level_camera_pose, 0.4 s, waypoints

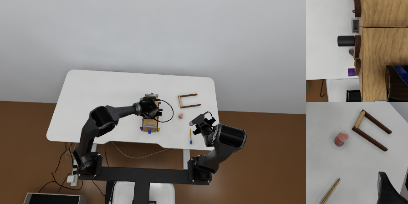R 310 1011 405, -5 69 73, 77 -44 47, 28. L 8 1014 427, 9 99 11, 99 -8 -5, 15. Camera 1200, 2 89 46, 100 -2 0
R578753351495569573577456547028 L502753357509599511599492495015

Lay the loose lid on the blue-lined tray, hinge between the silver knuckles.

R577753351494568573577456547029 L502755357510599513599490495000
